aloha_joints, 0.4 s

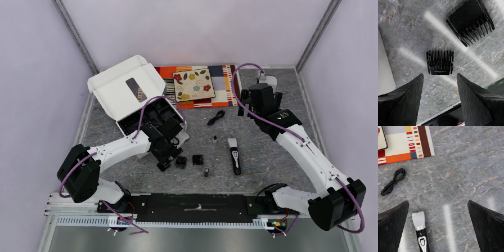R joints 24 68 64 -36 28 19, 323 -232 230, 81 -14 -57, -15 -99 3, 86. L joints -44 82 52 -47 0 4, 176 136 53, 15 -15 -98, -75 -66 -1, 47. Camera -165 -4 944, 49 4 -87, 1 -100 -3
[-0.769, 1.438, 0.911, -0.828, -0.003, 0.071, 0.55, 0.423, 1.184, 1.122, -0.634, 0.487, 0.338, 1.00]

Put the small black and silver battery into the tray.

[-0.884, 1.175, 0.814, -0.712, 0.061, 0.038, 0.56, 0.423, 1.184, 1.122, -0.634, 0.487, 0.338, 1.00]
